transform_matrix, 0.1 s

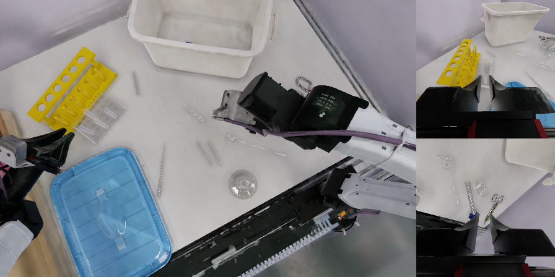R 229 -255 148, 39 -14 -91, 71 -59 39, 27. L 435 216 121, 58 -81 -10, -81 -58 2, 23. Camera 141 -27 741, 19 -9 -98, -47 -88 -1
right matrix: 0.588 0.706 0.394 0.229 0.797 -0.589 -0.135 -0.255 0.136 0.394 -0.909 0.148; gripper: 0.027
left matrix: 0.076 -0.814 0.576 0.435 -0.065 -0.580 -0.812 0.216 0.995 0.024 -0.097 0.121; gripper: 0.023

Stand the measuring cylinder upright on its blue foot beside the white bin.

right matrix: 0.640 0.696 0.326 0.199 0.768 -0.555 -0.320 -0.279 -0.042 0.455 -0.889 0.126; gripper: 0.028
